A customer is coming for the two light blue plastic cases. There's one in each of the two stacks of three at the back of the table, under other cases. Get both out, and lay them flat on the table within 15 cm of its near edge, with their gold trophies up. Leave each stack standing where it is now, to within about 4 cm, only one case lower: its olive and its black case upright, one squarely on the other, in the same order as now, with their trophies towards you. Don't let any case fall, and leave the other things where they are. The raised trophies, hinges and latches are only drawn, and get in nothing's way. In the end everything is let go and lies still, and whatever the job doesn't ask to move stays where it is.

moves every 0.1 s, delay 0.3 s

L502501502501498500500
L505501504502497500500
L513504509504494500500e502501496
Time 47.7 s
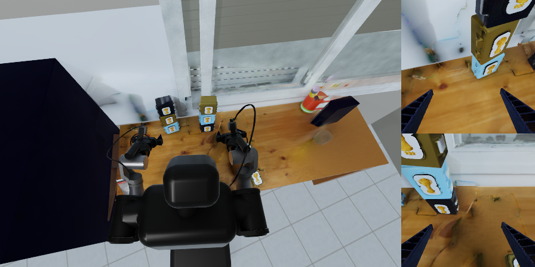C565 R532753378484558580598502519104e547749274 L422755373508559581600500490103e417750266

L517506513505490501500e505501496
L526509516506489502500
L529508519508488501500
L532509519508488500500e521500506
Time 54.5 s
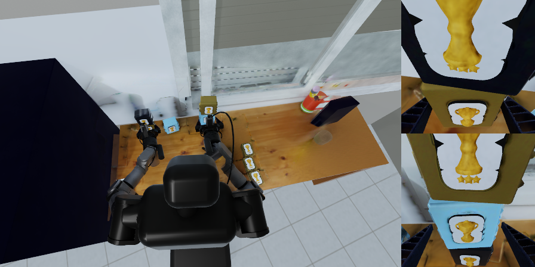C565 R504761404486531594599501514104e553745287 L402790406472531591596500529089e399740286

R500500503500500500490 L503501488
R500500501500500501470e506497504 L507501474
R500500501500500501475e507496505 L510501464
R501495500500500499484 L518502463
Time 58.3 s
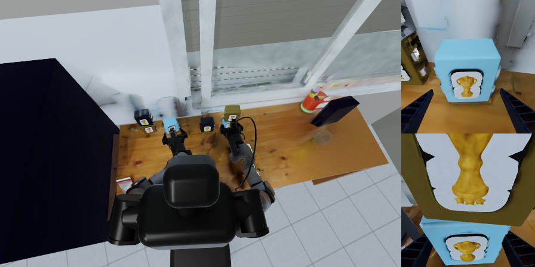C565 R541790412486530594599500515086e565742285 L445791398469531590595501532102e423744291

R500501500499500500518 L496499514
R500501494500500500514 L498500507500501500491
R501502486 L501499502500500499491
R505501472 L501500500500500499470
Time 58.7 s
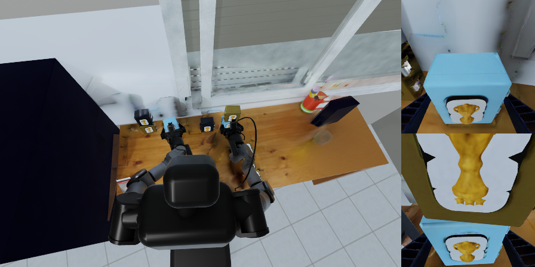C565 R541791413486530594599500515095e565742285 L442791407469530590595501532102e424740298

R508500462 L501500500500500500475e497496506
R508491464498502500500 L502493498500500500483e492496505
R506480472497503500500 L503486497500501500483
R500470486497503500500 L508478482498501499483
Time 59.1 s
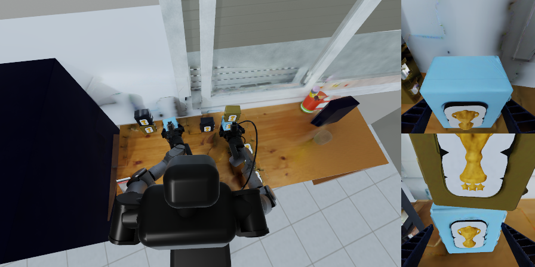C565 R542790405485530594599501515102e567742279 L441791408469531590595500532087e424740299

R497469494496504500500 L511476467496500498490
R496465500497504500500 L515476456492501496490
R496465501497503500500 L513477451488501495490
R497466501497503500500 L508481454484501494490
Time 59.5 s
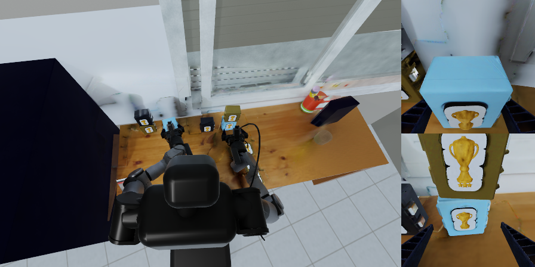C565 R545782396491534594600500510102e573740270 L442785403469533589595502532087e418740298

R497466501497504500500e501498513 L506487457482502493490
R498473501498503500500e498500511 L502491458482501494490
R498480501498502500500 L503496457482501494490
R500492500 L503500457481502494490
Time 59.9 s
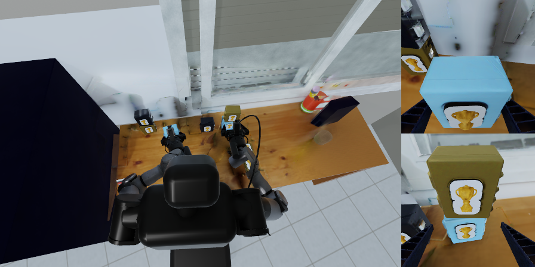C565 R544768397496539592600500504102e577738274 L446777384473552581595503531087e412741293

R499496500 L501501457481502494490
R500502499 L501502456482501495490e555528453
Re500500499 L502501474490500497490e554527456
R500502499 L500506482493497496490e532513474
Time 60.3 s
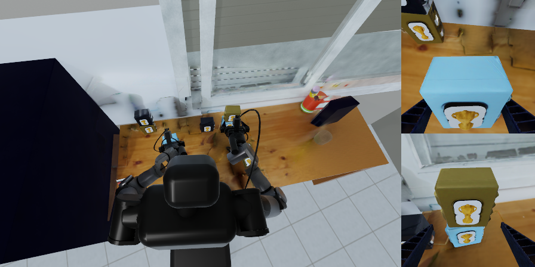C565 R544761397499540592600500501102e576738277 L447777366479575563596503528087e411743289

R500502499 L497503494498499499490
hold
L502500500
L503499500
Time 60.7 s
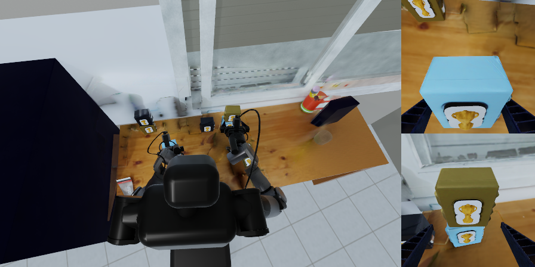C565 R543761397499540591600500501102e576738278 L447777357482583554596503528087e423749279

L503499499
L502500499
hold
hold
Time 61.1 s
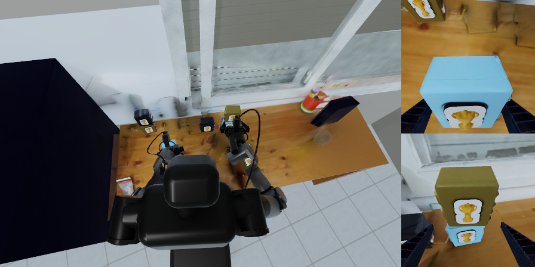C565 R543761397499541591600500501102e576738278 L447777357482582554596503527087e423749279

hold
R501501505 L499500499500502500490
R501501510 L497500498500504500490
R500500519501499500500 L493500495500509500490
R500500525 L490500493500513500490e465496494
R500500527 L487500492500514500490e459494492
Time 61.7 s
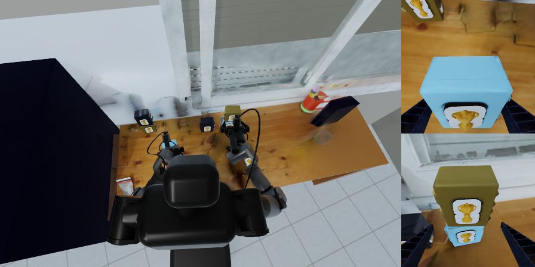C565 R544762398499541591600500501102e576737279 L447777357484582554597503525087e421749278

R499499528 L487499492500515500490
R497500522 L488500486497514500490
R497500515 L488500481495513500490
R497501507500499500491 L494501474490507499490
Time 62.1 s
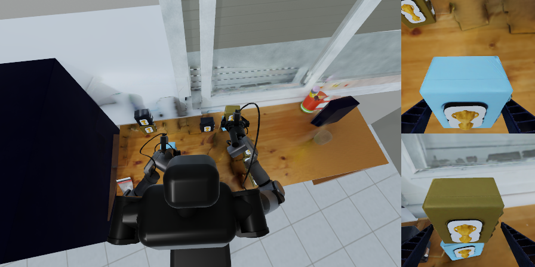C565 R544762408499541591600500501102e575736286 L444777354495583556600503505087e410747276

R498499503501499500491 L497502470486500499490
R499500500500500500471 L503501471486497499490e453462543
R499500500500500500475 L501500473487496501490
R499494500500500500482 L502501474486497502490
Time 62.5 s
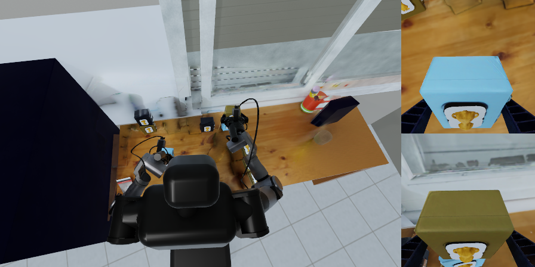C565 R544762413498540592600500502097e573735291 L441778344504589545600500491087e400744274

R499488500500500500482 L504502473486496501490e486470532
R485482499501499500482 L502502474486495501490
R472478499 L503502473486496500490
R455486498501497501490 L503502473486495500490e498486515
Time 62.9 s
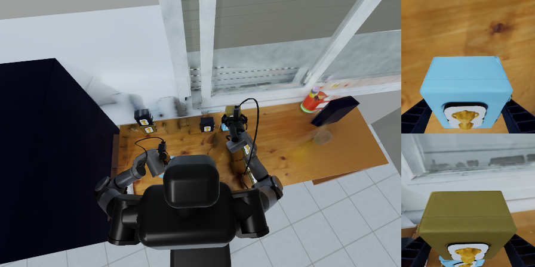C565 R544761413498541591600500502089e573735291 L443779331502597525600498498087e387731289

R447493497500497501490 L503502473486495501490e499488513
R443498495500497500490 L504503472486495500490
R443496496501496500490e463511508 L505504471485495500490
R449501496500497501490e466509506 L505510467485494499490e499499500
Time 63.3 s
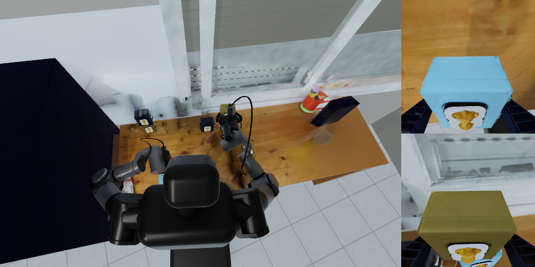C565 R532756412497541591600500503089e567736295 L444780319501600504600499506087e385724296

R455504497 L505515465486494499490e496499497
R469505498500499500490 L504521463487495500490
R479504498 L505525463488495499490
R492502500 L504521472492496499490e494500493
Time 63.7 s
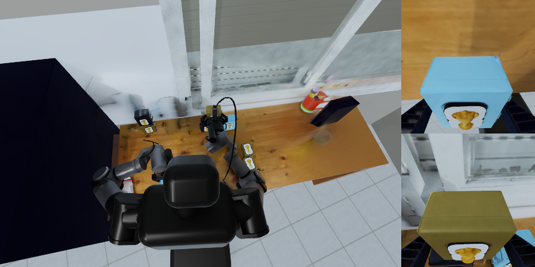C565 R511756410494541591600500507089e555740298 L447783306503599484599499514087e386724297

R495499500e506496505 L502515482495497499490e493493501
R499497501e508495505 L499507493
R499497501 L499502498
R498498500
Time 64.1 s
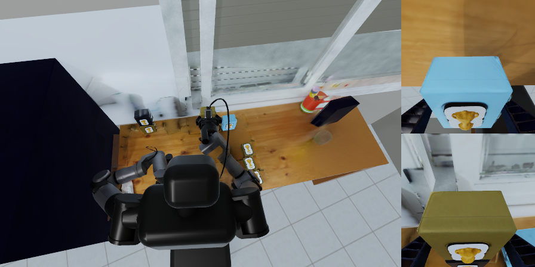C565 R504758409493541591600500507089e550741299 L449791294506595471598500520087e385725294

R499498500
hold
hold
hold
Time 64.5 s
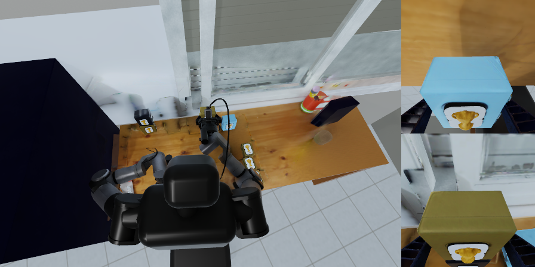C565 R504758409493541591600500508089e551740300 L448792292506595469598500520087e384724294

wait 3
R499504500 L500507500
R499507500 L500514500
R500511500 L500520498
R500512499 L500522498e501499503
R500508499 L500517497e501497505
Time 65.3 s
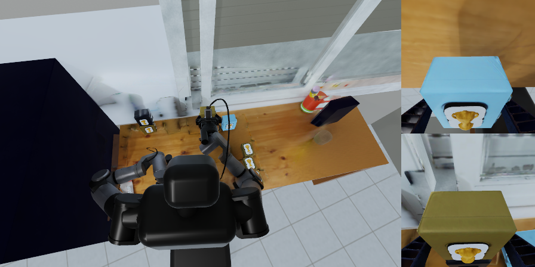C565 R504758410493540591600500508089e551740300 L448794293506595470598500521087e384724294

R499505499e506497503 L498512499
R499503499500500500515e507496504 L499506500
R500503499500499499515 L500502499
R501503493499500500512 L500501498500501500517
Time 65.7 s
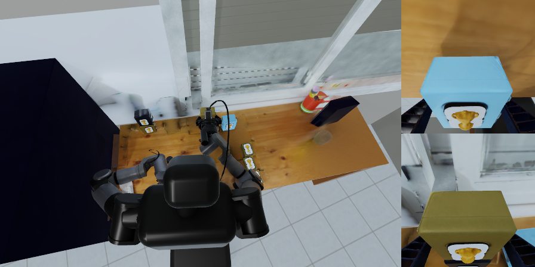C565 R504761410493540591600500507089e551740299 L449801293506595469598500521087e384724294

R501502487 L500501498500501500517
R502500473 L500495500500500500513
R503500461 L500488502e498491508
R510507464500499500500 L498474507e495483513
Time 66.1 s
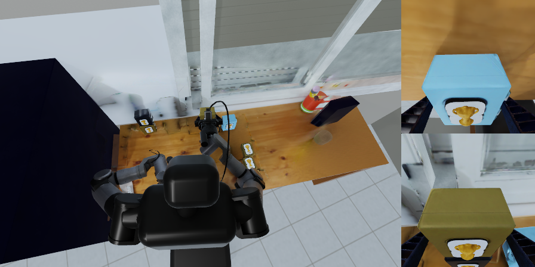C565 R504761408493540591600500508102e554740298 L448802293506595470598500520095e384724294

R517513472501498500500 L498464509
R524520486 L495460518504501501500
R525523497501499500500 L493460526508500502500
R528523503502499500500 L489476533514499503500
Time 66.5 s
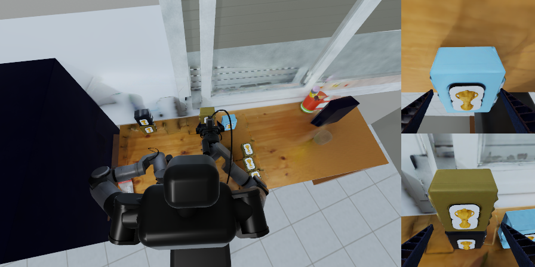C565 R507762396492540592600500508102e559743290 L448795294506595469598500521102e383720297

R530525502502499500500 L486491537518500504500e491476507
R530525502 L484498536518500505500e492478505
R530525502501499500500 L484499536518500505500
R529523503 L485500534518499505500
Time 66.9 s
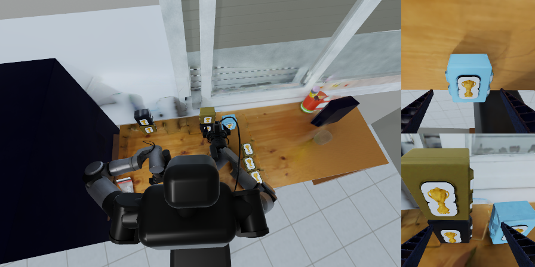C565 R517769395490536593599500511102e567742282 L444782305503598483598501522102e380712301

R530525502501499500500 L485500534518499505500
R529523502 L484500534518500505500
R531525501501500500500 L483500534518500505500
R530524503502499500500e497503490 L484501532517499504500
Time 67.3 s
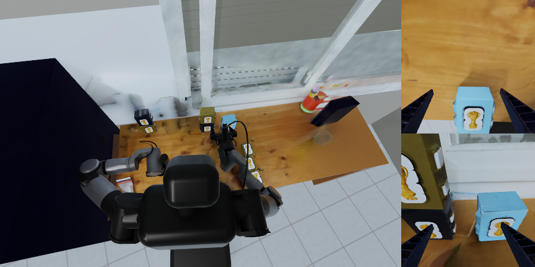C565 R527778396487534593599501513102e572740277 L438782321496599510597502523102e378707302

R530526502 L485502532517499504500
R525520501500500500500 L484502533517499505500
R518514500 L484502532517499505500
R509508500 L484502532517499504500
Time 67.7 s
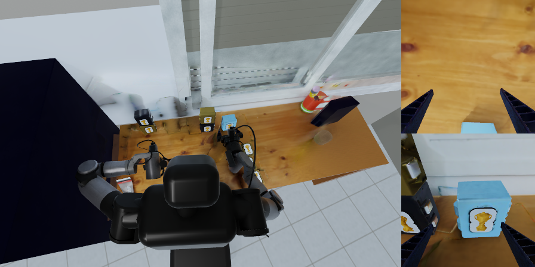C565 R538787397485531594599500515102e572740273 L431782337489592537597501524102e376706300

R504504500 L484503532517499504500
L483502533517499505500
L484503532517499505500
L483505534517498505500
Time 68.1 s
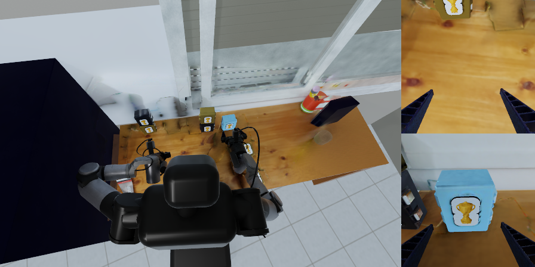C565 R544791398485531594599500515102e572741273 L425781352483578560597501526102e375709297

L482507536517498505500
L480511541517499505500
L477516544516499505500
L477519541514498505500
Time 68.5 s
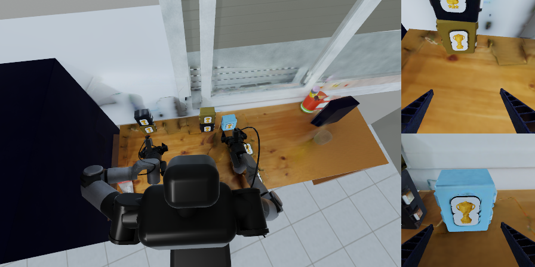C565 R544791398485531594599500515102e572741273 L418781368478558578596500527102e377714295

L479519538512498504500e519524498
L485515526507499503500e514518497
L487510515504499502500
L495504507
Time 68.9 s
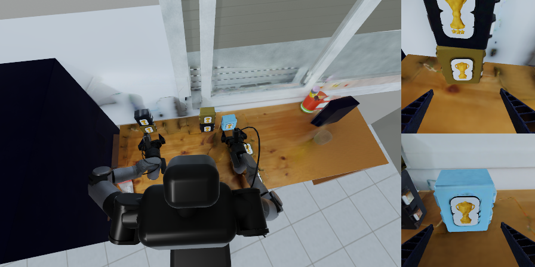C565 R544791398485531594599500515102e572741273 L411786386474537589596499528102e382720296

L498502501
hold
hold
R499500504 L499501504
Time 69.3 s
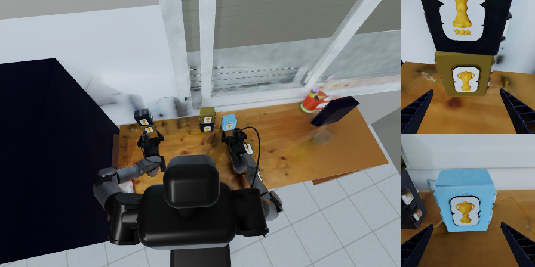C565 R544791398485531594599500515102e572741273 L407789391472531591596500529102e386725295

R498500509501499500500 L498502508500499500500
R496499517 L494500517
R496500523 L493499523500498500500
R495499527 L490498526
R494500526 L492499526
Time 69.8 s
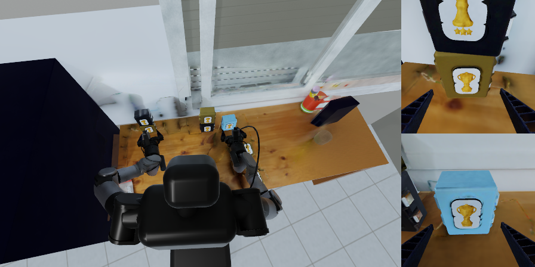C565 R543792400484530594599500516102e571741275 L406790394472532591596500529102e387725296

R496500520 L492499520
R496500514 L495498514
R498501506499500500491 L498499507501500500491
R499500502500499500491 L499499503501500500491
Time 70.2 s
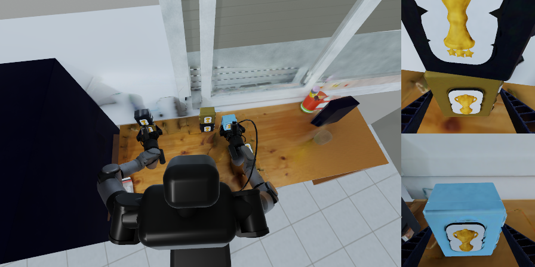C565 R542791410484530594599500516102e568740284 L403790403471532590595500531102e390725300

R501501500500500500471 L500500501500500500471
R501500500500500500475 L501500500500500500475
R500493498500500500485 L501494500500500500481
R501487496500500500485 L501489500500500500481
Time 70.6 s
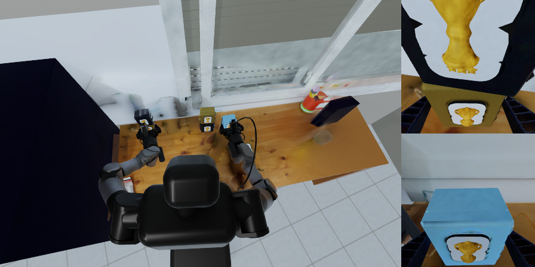C565 R541791413484530594599500517090e567740288 L402790406471531590595500531092e391724302

R502479481498500500485 L509482502500500500481
R504475466496500500490 L518479503
R499476456491499498490 L528485504e510505503
R495478451487498498490 L530494503e517511503
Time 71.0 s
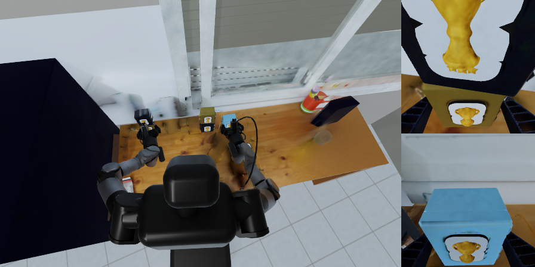C565 R542788411485531594599500516086e572737286 L403788405470532590595501531089e391724302

R488482455485497497490e532466498 L531499502501499499490
R485489459482498496490e520472507 L528498502
R483492462482498497490 L530495504
R485493464483498497490 L529496504
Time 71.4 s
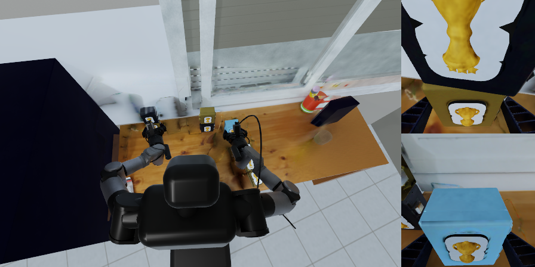C565 R544780394486546588599500516086e589725281 L414784406471532590595500531089e394725303

R486498463482499496490 L529497503501499500490
R486499463482499496490 L529498502
R486499463482498497490 L529501503
R487500464482498497490 L528503503
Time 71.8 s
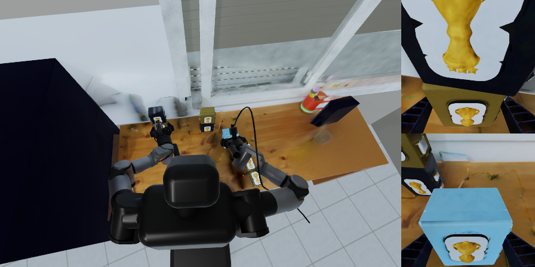C565 R539779376488569571599500516086e594716286 L426784407470532590595499532089e403728306

R488500464482499496490 L520503502
R486501463482499497490 L514502502
R486501464482499497490e485508518 L504500502
R487502464482499497490e483507518 L502498502
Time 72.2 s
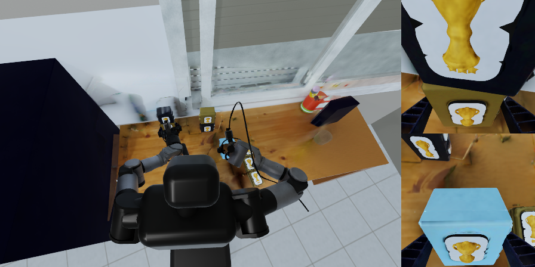C565 R534780360492587548598500517086e592713294 L439786407470532590595499532089e413730308

R487501464482500497490 L499497502
R489502463481500496490 L500497502
R488503463481499497490 L500497501
R488503463482499497490e486494520 L500497501
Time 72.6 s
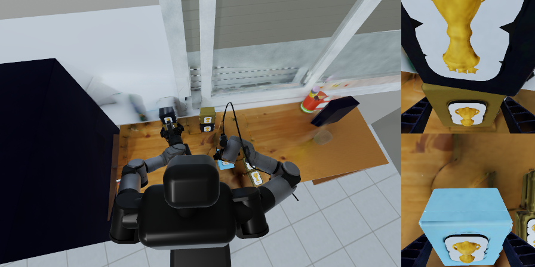C565 R529781343496597522598500518086e587715301 L441787407469532590595500532089e417731308

R487509459482500497490e486495518 L500498501
R488514456482499496490
R488521455483499496490
R488524459486500497490
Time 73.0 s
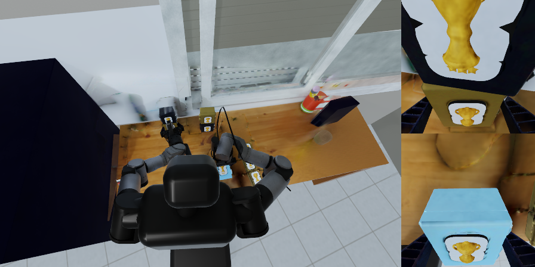C565 R524782327501600494598500519086e580716308 L441786407470531590595499532089e417731308

R492520470491500498490e493502504
R495514481495500499490e498493508
R500506495
R500501498
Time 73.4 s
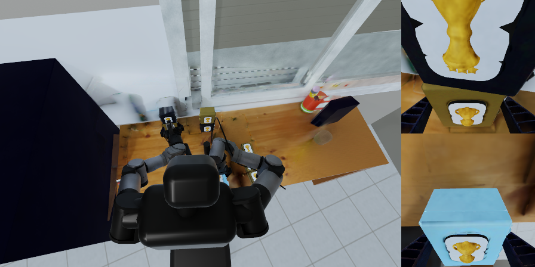C565 R519790309505596473598500519086e573721310 L441786407470531590595499532089e417731309

hold
hold
hold
R500505500 L500504500
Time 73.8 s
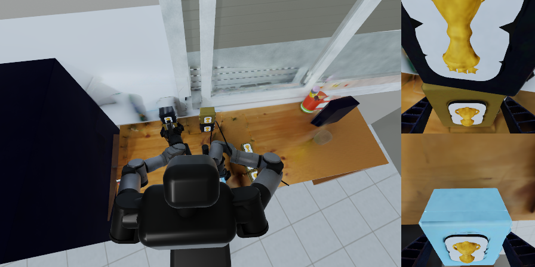C565 R519793306506595470598500519086e573719312 L441786407469531590595499532089e417731309

R500509500 L500508500
R500516499 L501510500
R499521499e498498504 L500511499
R500518498e498495505 L500508499
R502512500 L500504499
R501508500 L500502499499499500514
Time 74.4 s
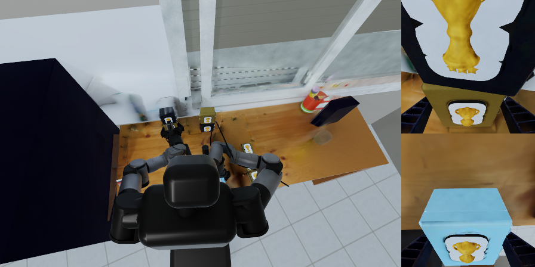C565 R518797307506595471598500519086e572720311 L441788408469531590595499532089e418732308

R500507500 L500501499499499500514
R500504499 L503501494500500500512
R499502499 L504502487
R499502499500500500518e500495504 L509502473
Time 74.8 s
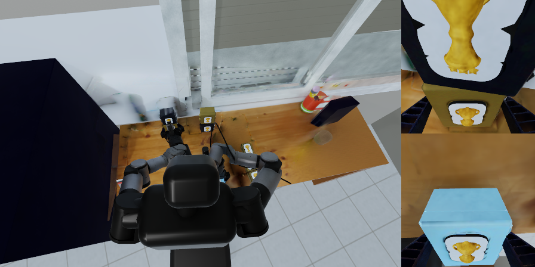C565 R519802307506595471598500519086e572719312 L441790408469531590594500533096e419732308

R499502499500500500518e500495505 L512500463
R501495502500499500514 L514492465499502500500
R500490502 L509482472499504500500
R498478506 L504473486499506499500
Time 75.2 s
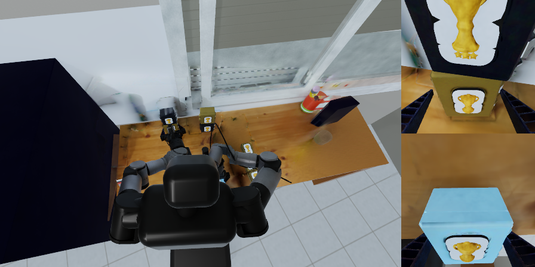C565 R518803306506595471598500519095e572719313 L443789401468530590594500533102e417733306

R498468508 L502470495499507499500
R499460512 L499467500500506499500
R501457511 L500466500500506499500
R513468508e516469505 L499466500499506500500
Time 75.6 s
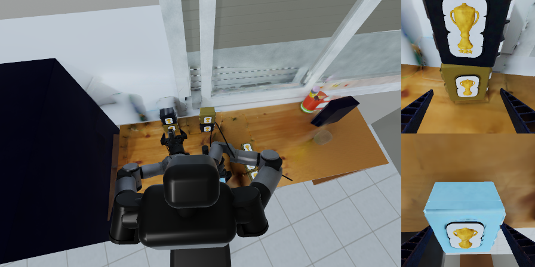C565 R519797307506595470598500519102e573715315 L446780392474531591596500527102e408732304

R525479503e525469497 L500466501500507500500
R524490499 L500474501500505499500e484491498
R514495497 L501482500500504499500e489495497
R505498498 L501493499
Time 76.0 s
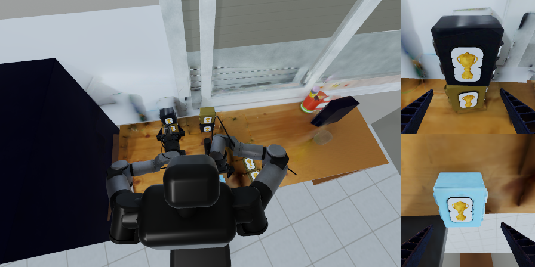C565 R523782311506595470598500519102e576706317 L445766392482531593598500519102e399726305

hold
L501502499
L501502499
L501501499
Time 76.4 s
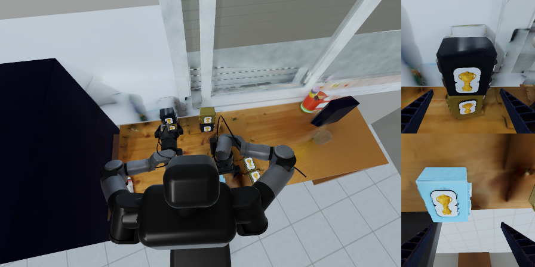C565 R528780310507595471598499520102e582702315 L445760393486530594599499514102e394723305

L500501499
hold
hold
hold
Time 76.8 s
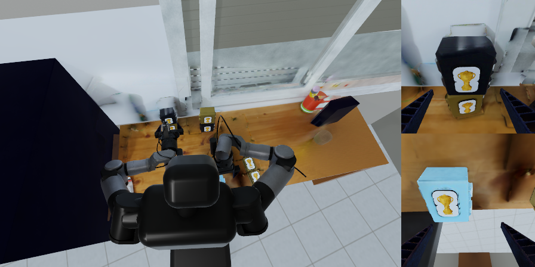C565 R528780310506595471598500520102e582702315 L445760392487531594599499514102e394723305

hold
L499501505
L499501510
L497500519500499501500
L497499525
L496498529
L495499529
